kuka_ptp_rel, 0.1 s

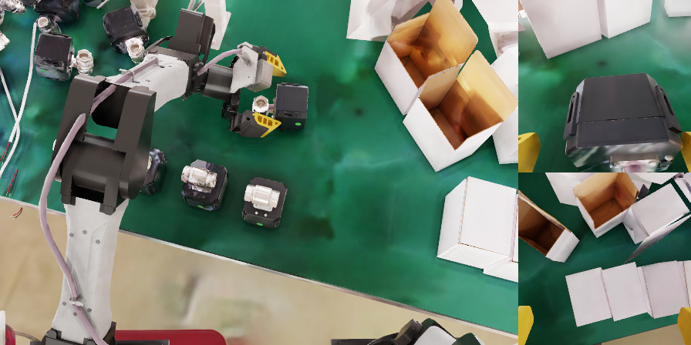R joints -43 76 98 -83 -5 -11, 217 -408 328, 43 -26 -87, -49 -87 1, 94. L joints -15 141 96 -19 69 66, 447 -47 47, -8 -94 -33, -99 11 -8, 93. Camera -11 4 864, 36 -2 -93, -1 -100 2

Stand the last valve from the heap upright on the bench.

R: GRIP(94.0)
L: PTP_REL {A1 -0.37, A2 0.20, A3 0.29, A4 -0.02, A5 -0.28, A6 -0.38}
L: GRIP(93.6)
